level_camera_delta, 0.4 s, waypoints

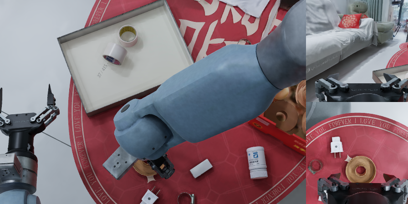R -13 1048 163, 1 100 1, -72 0 69, 100. L -281 974 308, -8 29 95, 100 1 8, 104. Camera 1101, 0 96 27, 100 0 0

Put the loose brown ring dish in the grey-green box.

R502512501500501500501
